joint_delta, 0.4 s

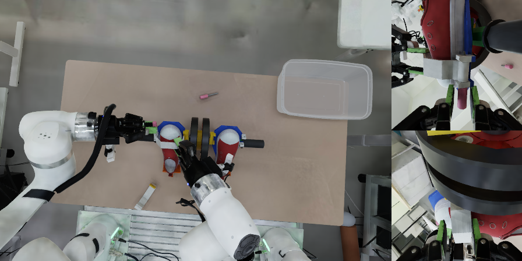R joints -18 -7 73 -141 34 188 101, 427 65 180, 56 52 -65, -75 -1 -66, 35. L joints -41 -5 37 -138 -80 112 -97, 479 157 164, 10 -93 -34, 61 33 -72, 21. Camera 448 11 819, 5 0 -100, 8 -100 0

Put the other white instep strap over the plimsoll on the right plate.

R509504494500502500496499 L501498500501500501498500
